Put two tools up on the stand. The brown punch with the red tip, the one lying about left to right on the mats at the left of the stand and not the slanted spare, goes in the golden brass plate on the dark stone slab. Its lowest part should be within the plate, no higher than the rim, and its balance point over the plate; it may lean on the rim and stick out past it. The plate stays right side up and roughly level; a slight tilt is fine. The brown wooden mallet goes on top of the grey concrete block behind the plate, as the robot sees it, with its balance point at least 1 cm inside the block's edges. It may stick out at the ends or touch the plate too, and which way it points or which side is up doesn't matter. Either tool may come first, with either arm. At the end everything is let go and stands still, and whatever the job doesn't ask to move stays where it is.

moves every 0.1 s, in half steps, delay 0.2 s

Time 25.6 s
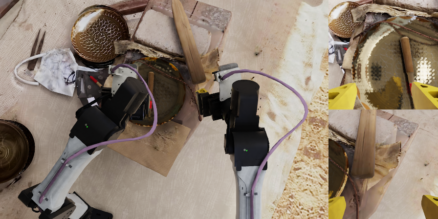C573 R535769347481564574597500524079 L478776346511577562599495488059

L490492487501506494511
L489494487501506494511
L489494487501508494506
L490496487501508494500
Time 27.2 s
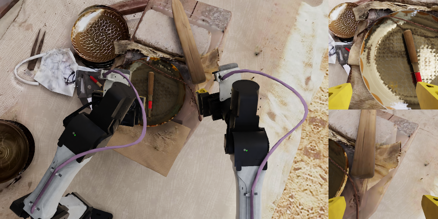C573 R535769347481564574597500524079 L474774343516576563598493482069

hold
hold
hold
hold
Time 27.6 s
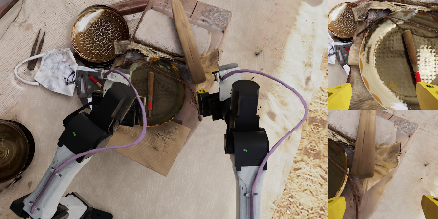C573 R535769347481564574597500524079 L474774342516576563598493482069

hold
hold
hold
hold
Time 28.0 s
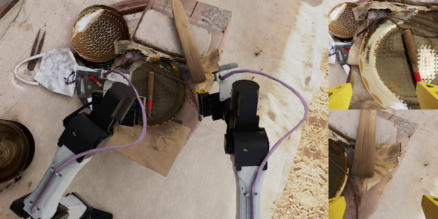C573 R535769347481564574597500524079 L474774342516576563598493482069

hold
hold
hold
hold
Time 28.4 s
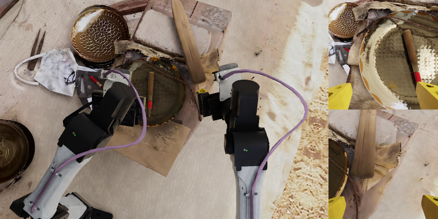C573 R535769347481564574597500524079 L474774342516576563598493482069

done
